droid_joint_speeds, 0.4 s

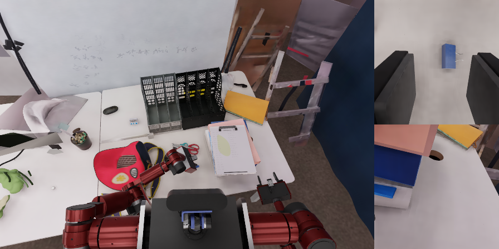R joints 52 -91 78 116 -51 -14 -153, 291 -438 161, 94 0 -35, 11 -95 30, 78. L joints -114 -116 148 -66 -11 71 8, 425 -31 71, 17 -45 -88, -94 -34 0, 30. Camera -82 33 1311, 54 -2 -84, -3 -100 1

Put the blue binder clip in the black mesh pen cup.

[0.00, 0.00, 0.00, 0.00, 0.00, 0.00, 0.00, 0.01, -0.15, -0.30, -0.02, 0.77, 0.02, -0.29, 0.01, 0.71]
